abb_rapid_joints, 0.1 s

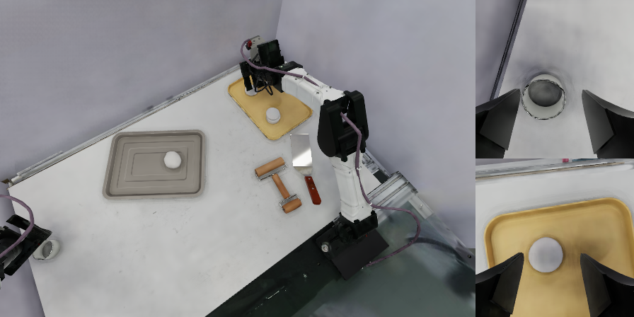R joints -6 140 116 -17 0 0, 626 -384 64, 75 -9 -66, -12 -99 0, 70. L joints 21 125 97 -27 0 0, 490 502 61, 54 21 -82, 37 -93 0, 78. Camera 158 -2 759, 30 -20 -93, -55 -84 0
T_ROB_R: MoveAbsJ [-6.2,140.1,116.2,-17.0,-0.2,-0.1], vmax, fine, tool0;
T_ROB_R: g_MoveTo 69.8;
T_ROB_L: MoveAbsJ [21.2,124.7,97.4,-27.4,0.1,-0.1], vmax, fine, tool0;
T_ROB_L: g_MoveTo 78.2;

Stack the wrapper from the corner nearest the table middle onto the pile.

T_ROB_R: MoveAbsJ [-5.9,146.3,121.2,-20.7,0.0,0.1], vmax, fine, tool0;
T_ROB_R: g_MoveTo 69.6;
T_ROB_L: MoveAbsJ [21.3,124.9,97.3,-27.4,-0.3,-0.4], vmax, fine, tool0;
T_ROB_L: g_MoveTo 77.3;
